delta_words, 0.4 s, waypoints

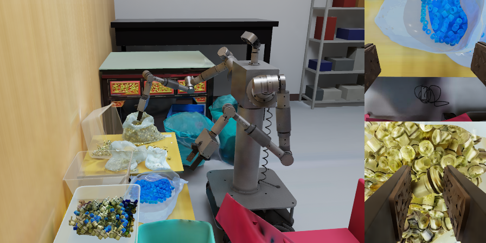R -299 746 2115, -29 96 2, 9 1 100, 24. L 42 692 1333, -57 81 -9, -14 1 99, 78. Camera 902, 0 34 94, 100 0 0

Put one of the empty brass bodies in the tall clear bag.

R left 7 down 35 away 22 tipaway 1 cw 2 tipleft 1 close 24 L right 0
